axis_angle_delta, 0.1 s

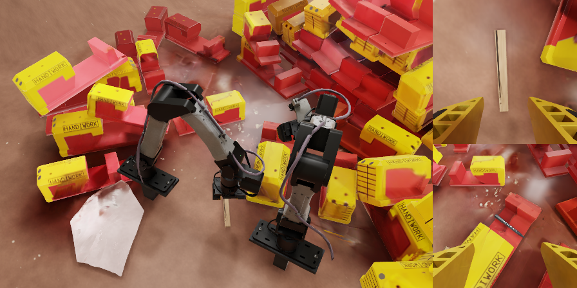R 344 -119 249, 46 60 -66, 79 -61 -1, 79. L 86 -15 87, 19 11 -98, 52 -86 1, 51. Camera -548 -336 1110, 59 34 -73, 51 -86 0

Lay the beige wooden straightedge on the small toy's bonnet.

right position: -0.1 0.0 -0.1; rotation: 0.25 0.95 0.18 0.4; gripper: 8.0
left position: 0.7 1.4 -1.8; rotation: 0.70 -0.43 0.58 2.8; gripper: 5.0
